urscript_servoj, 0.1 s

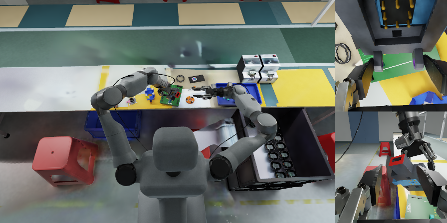R joints -150 -34 94 65 103 23 -84, 523 -163 244, 1 100 -1, 100 -1 1, 48. L joints 118 74 -70 -77 -52 -4 43, 613 15 132, 25 -32 -92, -78 49 -38, 62. Camera -160 26 1257, 47 -1 -88, -2 -100 0
servoj([-2.6194, -0.5896, 1.6425, 1.1334, 1.7941, 0.3942, -1.4717]) # right
rq_move(134) # right
servoj([2.0629, 1.2962, -1.2170, -1.3513, -0.9155, -0.0637, 0.7455]) # left
rq_move(98) # left

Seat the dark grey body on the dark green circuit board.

rq_move(135) # right
servoj([2.0766, 1.3124, -1.2247, -1.3546, -0.7803, -0.1201, 0.6792]) # left
rq_move(141) # left
